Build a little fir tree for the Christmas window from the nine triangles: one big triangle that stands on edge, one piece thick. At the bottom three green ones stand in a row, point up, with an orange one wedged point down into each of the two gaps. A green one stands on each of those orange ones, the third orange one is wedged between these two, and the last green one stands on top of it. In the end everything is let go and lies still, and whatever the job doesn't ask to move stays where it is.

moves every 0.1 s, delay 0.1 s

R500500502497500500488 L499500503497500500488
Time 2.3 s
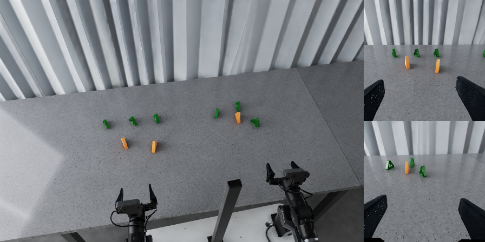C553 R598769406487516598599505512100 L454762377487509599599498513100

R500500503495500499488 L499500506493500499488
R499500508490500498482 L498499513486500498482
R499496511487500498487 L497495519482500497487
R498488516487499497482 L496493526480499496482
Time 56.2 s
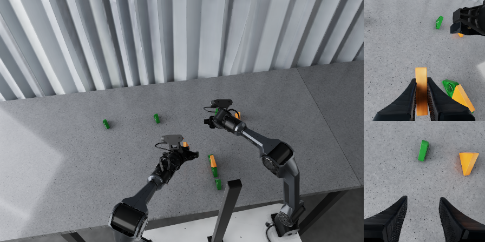C553 R539773465505584553600496497044 L504766423529564571595470488013

R500477544505502506500 L525506480481497503490
R500478533505501505500 L516510485485498504490
R500477532505501505500 L517514483483496505490
R499474536505501506500 L523515480480495506490
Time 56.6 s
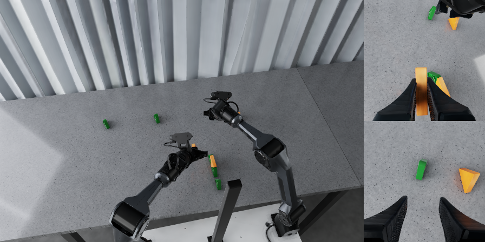C553 R540774475507585553600496494044 L512763419529571564595469492013

R499473535506501506500 L523513480480495506490
R501476530506500506500 L523513478480493508490
R500479525506499506500 L525513476478492509490
R498478520506498506500 L520514478480492510490
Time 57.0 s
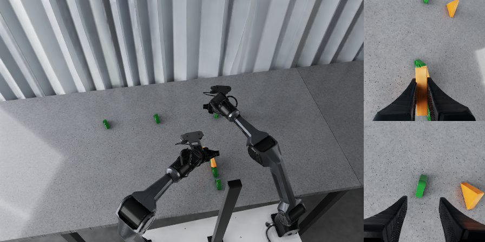C553 R540776485508585552600496492044 L524761414526581552595469501013

R498476513506498505500 L518519477480492512490
R499474507506499505500 L516522477481491513490
R499472504505500505500 L510523480484492513490
R500470504506500506500 L502527484486493514490
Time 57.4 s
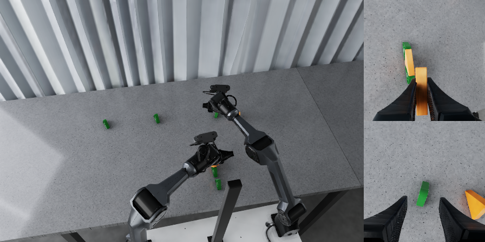C553 R540779487507585552600496493044 L535764408518590539596476512013

R500470504506500506500 L495529488487494514490
R500469503506500506500 L491530490489494514490
R499469503506500506500 L487524491491495512490
R499469503506500506500 L485522491492496511490
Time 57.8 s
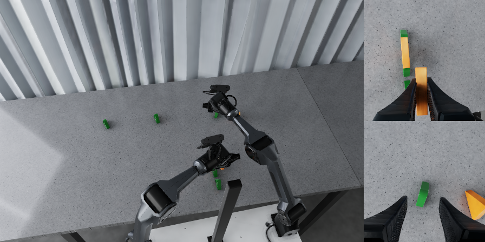C553 R540779487507585552600496492044 L538769407512593533597481516013

R499469503506500506500 L484520493494497510490
R499471503506499505500 L483520493494497510490
R499475503505499504500 L483520493494497510490
R498485502503499502500 L483522493494497511490
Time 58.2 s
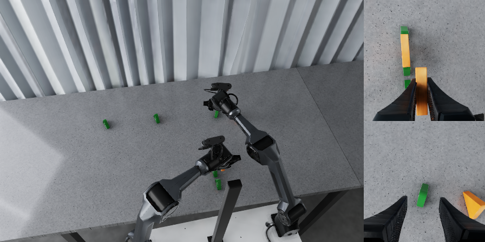C553 R540773488505583555600500492044 L538771407511594532597483517013

R498494502 L483523492494497511490
L483521492494497510490
L482517493495497510490
L482515493495497509490
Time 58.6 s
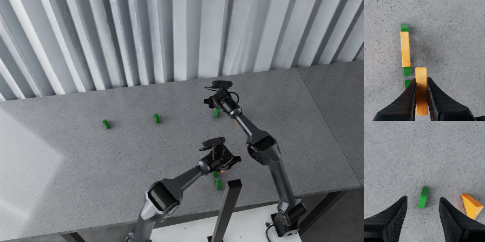C553 R540771488504583556600501492044 L538773406510595531597484517013

L482514493495498509490
L482514493495498509490
L482514493495498509490
L484513494496498509490
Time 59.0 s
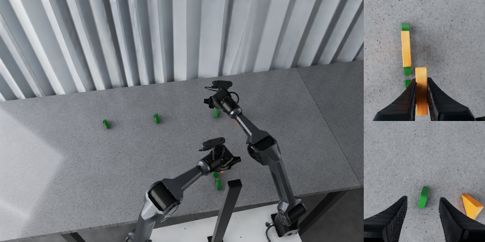C553 R540771488504583556600501493044 L537774406508595529597486518013

L487509495497498507490
L491504497498499504490
L495501498
L497500499
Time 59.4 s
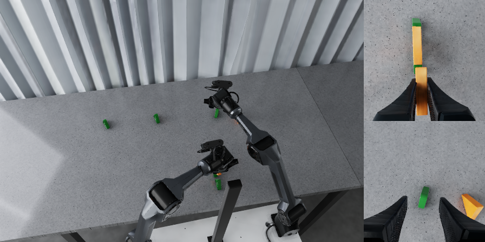C553 R540771488503583556600501493044 L534776405502596527598492520013

hold
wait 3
R499508502501505500500 L501502500
R499516503502509499500 L501505499500500501490
R499522504503513499500 L502507499499500502490
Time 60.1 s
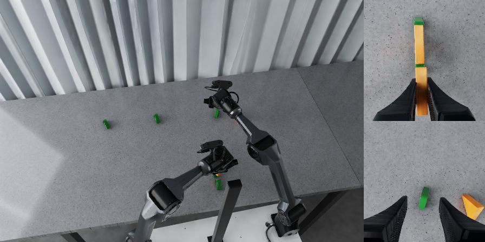C553 R541773489506582557599501487044 L534777404501597526598493520013

R500525504504514498500 L502509500
R499528504503511497500 L502511500499500502504
R501527504502509497500 L502510501
R502525503501507497500 L502510501499499501500
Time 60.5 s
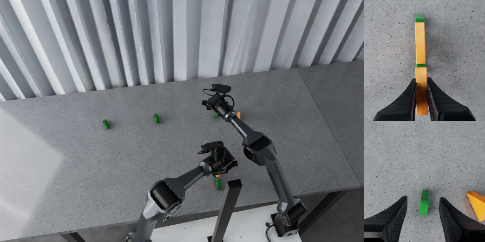C553 R539780491513580559597501477044 L534779404500597525598496519013

R502521502501506497500 L502510501499499501490
R503516501501505497500 L503508501
R504513500501503497500 L503507501500499500507
R504512499500502497500 L503507501
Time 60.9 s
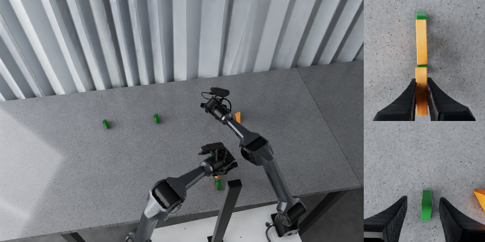C553 R540786492516579559596501472044 L533782404498597524598497520013

R503511500500501497500 L502508501500499500500
R503509500 L502508501500500501500
R504510499500501497496 L503507501
R504510498500501497500 L503506502
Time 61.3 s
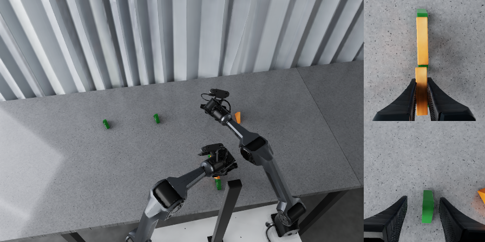C553 R539789492516579559596501472042 L533784404496597523598499520013

R504508498500501497500 L503505502
R504504498500501497500 L503503502
R504502498500501497500 L502503502
R504501498500501497500 L502502501
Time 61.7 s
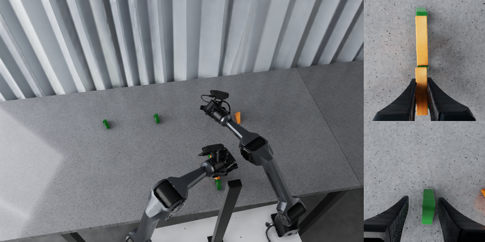C553 R539790492516579559596501472041 L534784404496597523598499519013

R504501498500501497500 L502502501
R504502497500501497500 L502502501
R503502497499501497500 L501501501
R502501498
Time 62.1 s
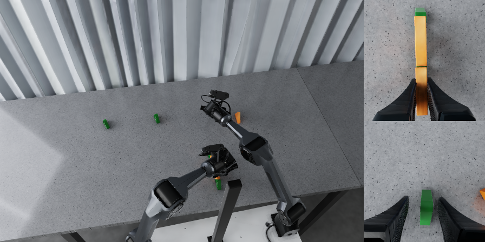C553 R540791492518579559596500472041 L534785404497597523598498520013

R502499499
hold
hold
hold
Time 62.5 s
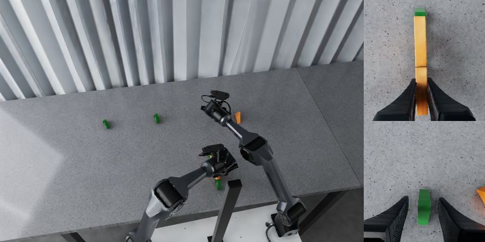C553 R541790492519579559596499471041 L534785404497597524598498520013

hold
R500500500500500500460 L500500500499500500527
R500500500500500500460 L500500500499500500527
R500500500500500500476 L500500500499500500515
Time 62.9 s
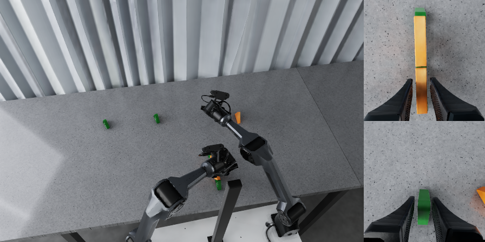C553 R541790492519579559596499471013 L534785404497597523598499520039

R500500500500500500487
R500500500500500500487
R500500500500500500487
hold
L500490500
L500482501
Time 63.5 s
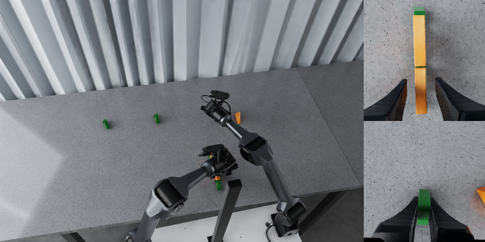C553 R541790492519579559596499471013 L535784404497597523598498519039

L492475508502500499500
L485471515504500498500
L477474525505499498500
L472477531506497500500
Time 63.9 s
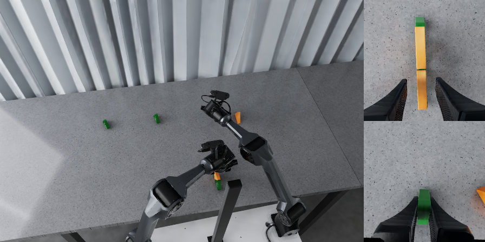C553 R541790492519579559596499471013 L532778408498597525598497519039

L471482532506497501500
L469486533506496502500
L468488535506496503500
L467490536506496504500
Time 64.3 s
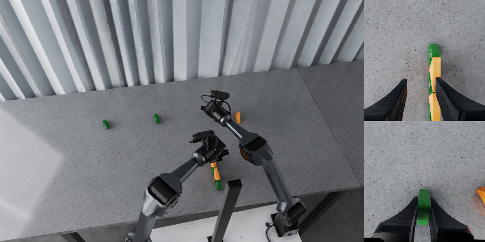C553 R541790492519579559596499471013 L522774418496596529597497523039

L477493527504497503500
R500496499 L476496527505497503500
R500492497 L474496530506497503500
R499488496 L470495536507497503500
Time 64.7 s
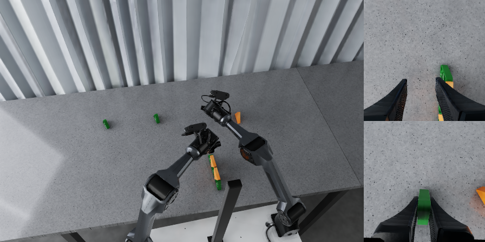C553 R541790492520579558596498470013 L513773427491594532596500528039

R499489497 L478495530507498502500
R498484491501498501490 L478494531507499502500
R497480484501497501490 L476493534508498501500
R496477479501497502490 L472492539509498501500
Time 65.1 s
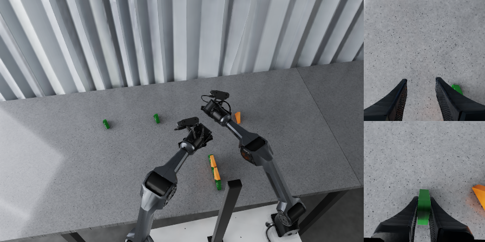C553 R541788489520579558596497472013 L506773434488593535595501530039

R495482485501497502490 L478493531508498501500
R494486480501496502490 L478492531509499502500
R494489473501494502490 L476491534509499502500
R494489466500493502490 L473490539510498502500
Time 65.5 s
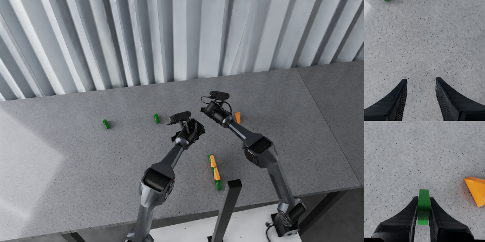C553 R540783482517580558597497476013 L499773443486591539594501533039

R494490476501494502490 L477490532509499502500
R493491474501494502490 L477490532509499502500
R494493469500493501490 L476488535510499502500
R494495462500492501490 L473487540511498502500
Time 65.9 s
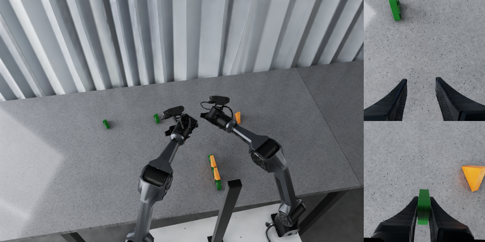C553 R538779471512580559599497484013 L491774452483589542593501536039

R495496473500494501490 L477487531509499501500
R493497472500494502490 L477486532510499502500
R493498468499493501490 L475485535510499502500
R494498462498492501490 L472484540512498502500
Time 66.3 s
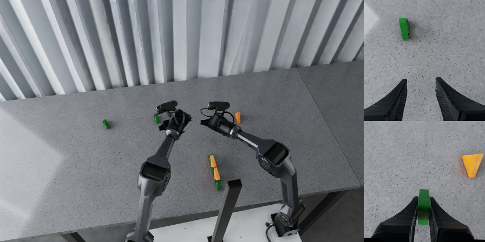C553 R537775461506580560600498492013 L483774461480587545592501539039

R495500472499494501490 L477484531510499502500
R494500471499494501490 L476483531510499502500
R493502466498493501490 L475481535511500502500
R494502461498492500490 L471480539511500502500
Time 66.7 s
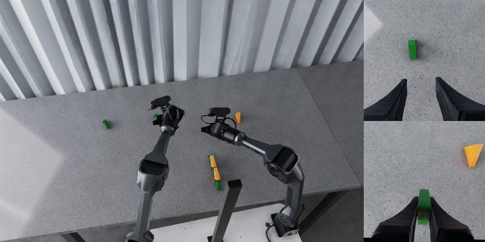C553 R536772450501580561600498501013 L476775470477584549591500542039

R495503472498494500490 L477480530510500502500
R494504470498494500490 L482483523508500502500
R493505465497493500490 L486485518507500501500
R493505459497492500490 L487486519506501501500
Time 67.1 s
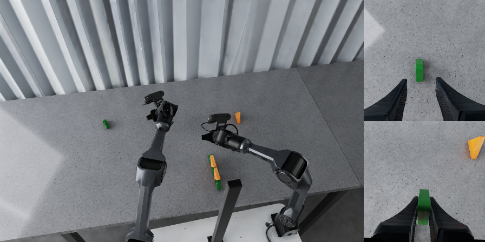C553 R534769439496579561600499509013 L469776477475582551590501543039

R493505459497493500490 L491485514506501500500
R494508462496495499490 L492484510506501500500
R496510468496496499490 L496481507507500500500
R498512473496498498490 L498479507507501500500
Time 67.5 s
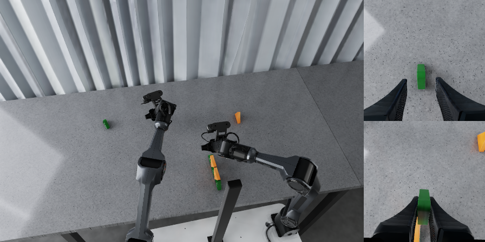C553 R532766427488579560598500519013 L467778479475583550590501543039

R500513480496499498490 L498480507507501500500
R500517484496500498490 L498479507507501500500
R501520488496501497490 L498479507508501500500
R500521489496501497490 L498479507508501500500
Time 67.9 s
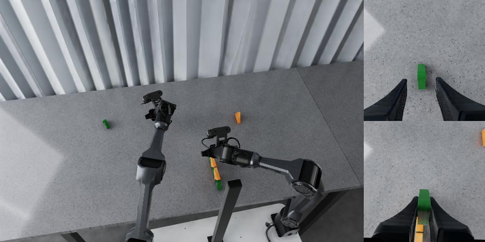C553 R531767421487579559598501521013 L467779479475583550590502543039

R500521491497501497490 L499478507508501500500
R500520492497501497490 L498477506507500500500
R500520495498501498490 L498482504505500500500
R500521497498501498490 L498488503503500500500
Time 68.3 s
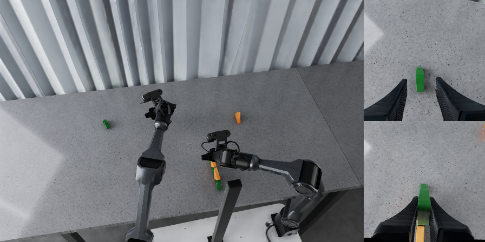C553 R531769419487580558598500521013 L467775480475581554591500542039

R500519499498501498490 L499493502
R500516499498501498490 L500496501
R500515499498501497490 L501498501
R500514499498500497490
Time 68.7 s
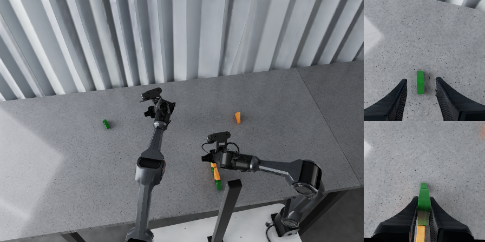C553 R531770418487580559598501521013 L466774481476580555591499542039

R500514500498500497490
R500515500498500497490
R500513499498501497490 L500502499
R500510499498501498490 L500502499
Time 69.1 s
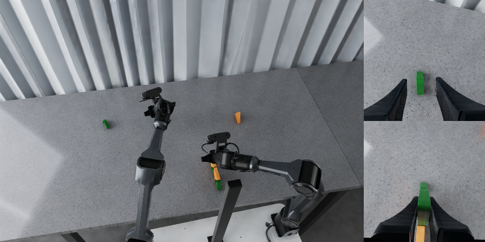C553 R531772418488580558598500521013 L466773481476579556591499542039

R500507500 L500502499
R501503500 L500502499
L500502499
hold
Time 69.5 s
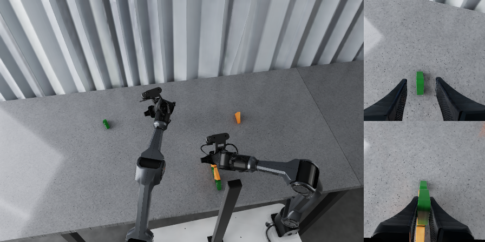C553 R531773418489581558598499521013 L466773481476579556591499542039

L500502499
hold
R499503499 L499514502
R499505498 L497525504
R499505498 L498522504
R498504498500499499504 L497521505
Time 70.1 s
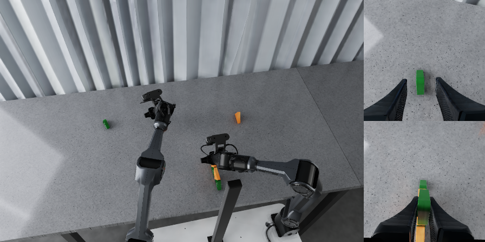C553 R532774418489581557598499519013 L466778481476580555591499541039

R498503498 L497520506
R498503499 L497521506
R499503499501499500490 L497520505
L497516503
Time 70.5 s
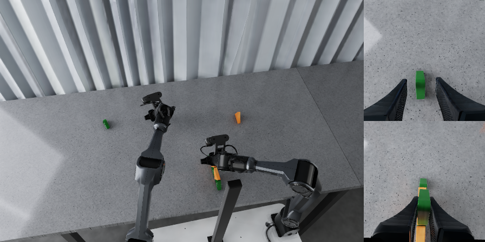C553 R531776417489582557598499520013 L465784483476580555591499541039

R499501500501500500507 L498513502
L498512503
R499500501 L498512503
R499501501 L498513503
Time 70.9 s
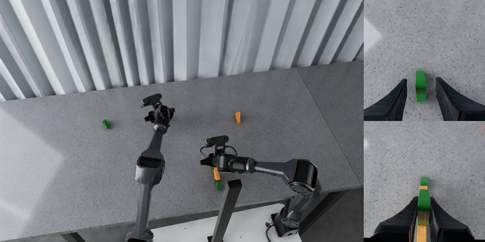C553 R531777417489582557598500519014 L465786483476580556591499541039

L498512502
R500501500 L498512502
L498509501
L498507501
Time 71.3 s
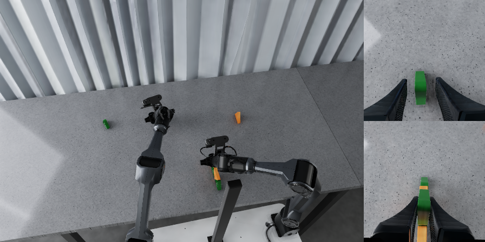C553 R531777417489582557598500519014 L465788484476580556591499541039

L498505501
L498504501
L498504501
L499504501
